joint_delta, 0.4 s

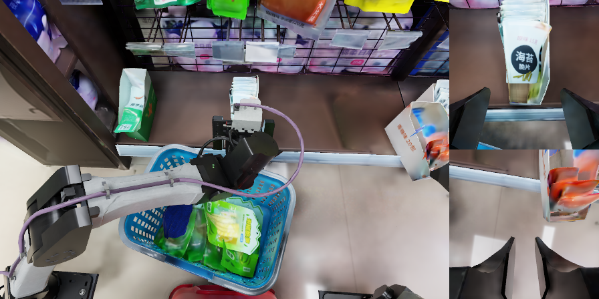R joints -42 81 59 -37 -37 -41, 293 -522 146, 70 18 -69, 19 -98 -5, 24. L joints -61 132 101 3 -57 -24, 397 -72 129, 96 -1 -27, -2 -100 -2, 85. Camera 37 -68 710, 46 6 -89, 7 -100 -3

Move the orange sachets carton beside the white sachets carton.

R457614559508421406499 L500502504496497497501
